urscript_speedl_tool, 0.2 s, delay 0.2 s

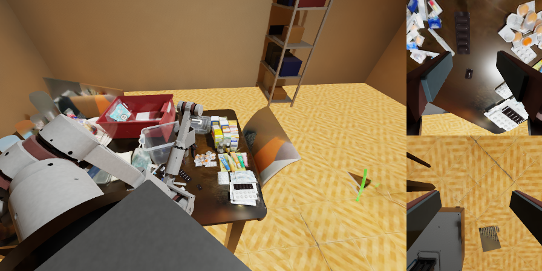R 555 641 -12, 15 96 23, 77 3 -63, 78. L -90 667 564, 1 100 0, 73 0 68, 55. Base. Head 40 41. Camera 806, -1 67 75, 100 2 0

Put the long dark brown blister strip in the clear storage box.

speedl(in_tool([0.000, 0.000, 0.000, 0.00, 0.00, 0.00]), a=5) # right
rq_move(0) # right
speedl(in_tool([0.032, -0.034, 0.114, 0.03, 0.02, 0.00]), a=5) # left
rq_move(81) # left
set_base([0.000, 0.000, 0.00])
set_head([0.00, 0.00])
